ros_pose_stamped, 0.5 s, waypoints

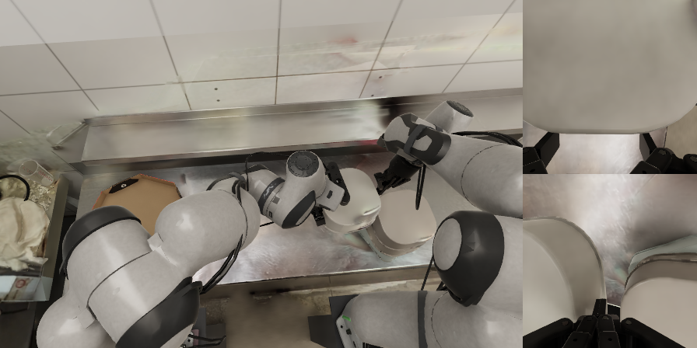R 371 -398 272, -20 29 -94, 8 -95 -31, 0. L 339 -186 258, 2 -22 -98, -99 -17 1, 85. Camera 28 1 1213, 42 -3 -91, -8 -100 -1
right_pose: {position: {x: 0.3709, y: -0.3978, z: 0.2719}, orientation: {x: -0.982, y: -0.057, z: 0.095, w: 0.152}}
right_gripper: {position: 0.0002}
left_pose: {position: {x: 0.3391, y: -0.1859, z: 0.2585}, orientation: {x: 0.760, y: -0.640, z: 0.081, w: 0.077}}
left_gripper: {position: 0.0852}

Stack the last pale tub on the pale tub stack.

right_pose: {position: {x: 0.3464, y: -0.4200, z: 0.2787}, orientation: {x: -0.976, y: -0.059, z: 0.103, w: 0.183}}
right_gripper: {position: 0.0001}
left_pose: {position: {x: 0.3242, y: -0.2806, z: 0.2720}, orientation: {x: 0.752, y: -0.647, z: 0.094, w: 0.082}}
